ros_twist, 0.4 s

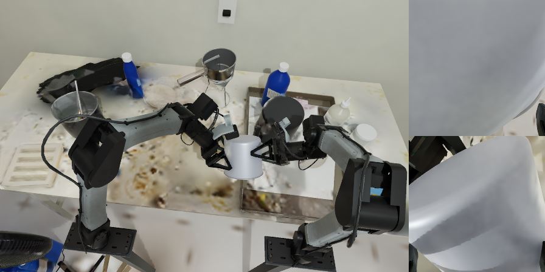R 260 -173 194, 6 90 -42, 35 -42 -84, 97. L 259 -69 171, -21 -71 -67, -91 -11 40, 98. Camera -146 -8 888, 56 2 -83, 6 -100 2

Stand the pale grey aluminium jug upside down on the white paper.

right_twist: {linear: {x: 0.019, y: -0.123, z: -0.029}, angular: {x: 0.00, y: -0.63, z: -0.18}}
right_gripper: {position: 0.098}
left_twist: {linear: {x: 0.022, y: -0.132, z: -0.020}, angular: {x: -0.03, y: -0.60, z: -0.12}}
left_gripper: {position: 0.098}
